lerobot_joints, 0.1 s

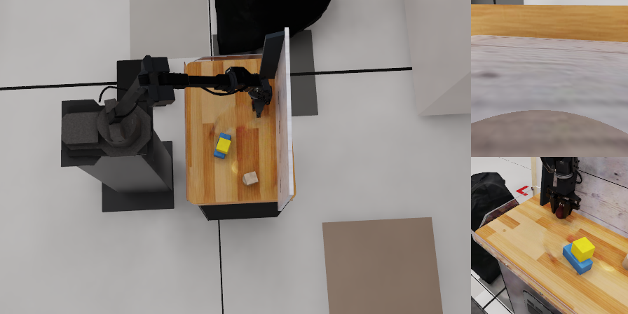R joints 9 27 7 -2 53 10, 369 57 27, -1 0 -100, 1 -100 0, 31. Camera 297 -381 1489, 0 19 -98, 100 -5 -1
{"j1.pos": 9.1, "j2.pos": 26.7, "j3.pos": 7.4, "j4.pos": -1.9, "j5.pos": 53.0, "j6.pos": 10.1, "grip.pos": 55}

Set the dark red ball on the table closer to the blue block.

{"j1.pos": 9.1, "j2.pos": 22.6, "j3.pos": 4.7, "j4.pos": -1.3, "j5.pos": 58.6, "j6.pos": 9.8, "grip.pos": 0}
